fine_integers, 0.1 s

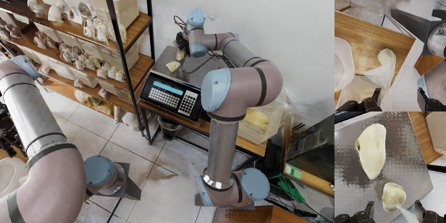R 737 -5 265, 33 13 -94, 70 64 33, 67. L 22 583 373, -50 -21 -84, 4 -97 22, 60. Camera -121 35 1058, 48 2 -88, 8 -100 2
73662,-451,26529,11821,26101,3745,6729,2193,58269,37314,28157,-337,-7650,5966

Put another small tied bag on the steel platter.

73561,-409,27069,11813,26085,3779,6752,2208,58275,37325,28152,-339,-7655,6014
